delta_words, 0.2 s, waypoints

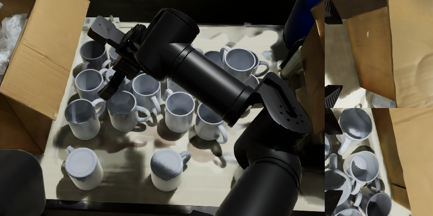R -159 734 555, -52 84 16, 31 1 95, 102. L -535 725 271, 24 58 78, 96 -3 -28, 108. Camera 862, -1 84 54, 100 1 0

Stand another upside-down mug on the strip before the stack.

R right 12 down 3 away 42 ccw 2 tipright 2 close 1
